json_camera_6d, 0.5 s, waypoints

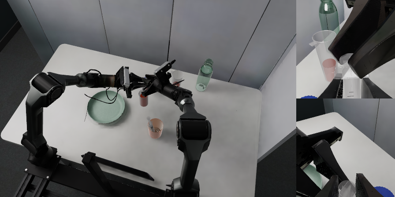R -9 -90 1109, -67 -39 63, 72 -56 41, 17. L -25 -74 1138, 95 3 30, 14 84 -53, 16. Camera 1119, 0 -52 -85
{"right": {"position": [-0.009, -0.090, 1.109], "rotation": [-0.192, -0.729, -0.657, 0.718, -0.561, 0.413], "gripper": 0.017}, "left": {"position": [-0.025, -0.074, 1.138], "rotation": [0.268, -0.545, -0.794, 0.142, 0.838, -0.527], "gripper": 0.016}}

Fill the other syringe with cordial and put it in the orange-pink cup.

{"right": {"position": [-0.007, -0.117, 1.064], "rotation": [-0.182, -0.728, -0.660, 0.720, -0.556, 0.415], "gripper": 0.000}, "left": {"position": [-0.026, -0.067, 1.147], "rotation": [0.282, -0.541, -0.792, 0.136, 0.840, -0.525], "gripper": 0.000}}
